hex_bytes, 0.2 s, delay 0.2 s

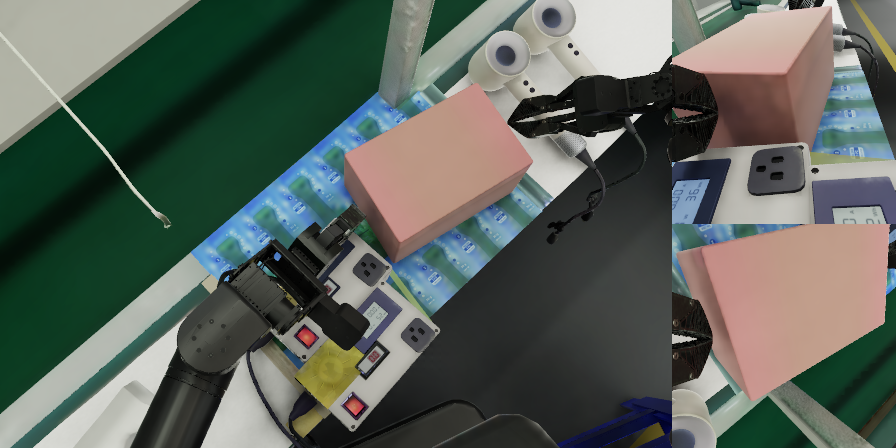R 285 1031 478, -67 73 14, -11 -29 95, 0. L 34 1039 324, 51 60 62, -47 79 -38, 0. Camera 1142, 0 96 29, 100 0 0

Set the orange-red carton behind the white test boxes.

8407F980F800800800FFF8247B67FF800800800FFF
